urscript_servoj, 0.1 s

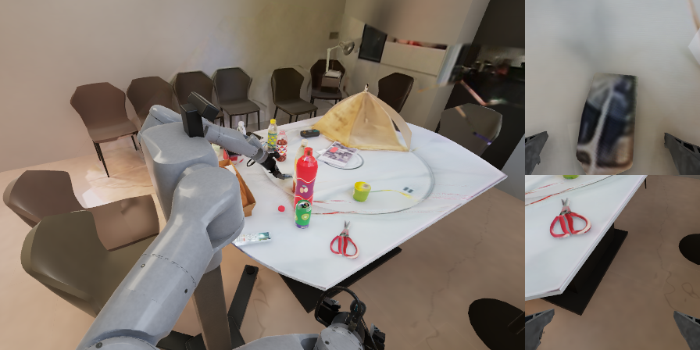R joints 5 49 -33 -119 51 7 34, 248 -399 169, 74 32 -60, 37 -93 -3, 82. L joints 37 -35 -8 -59 -73 18 -12, 560 371 15, 62 -18 -77, -28 -96 0, 81. Camera -108 -557 795, 42 71 -57, 86 -51 0
servoj([0.0920, 0.8534, -0.5844, -2.0798, 0.8948, 0.1256, 0.5964]) # right
rq_move(2) # right
servoj([0.6506, -0.6112, -0.1368, -1.0252, -1.2819, 0.3223, -0.2033]) # left
rq_move(4) # left

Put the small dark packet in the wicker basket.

servoj([0.6466, -0.6151, -0.1350, -1.0192, -1.2816, 0.3220, -0.2028]) # left
rq_move(1) # left
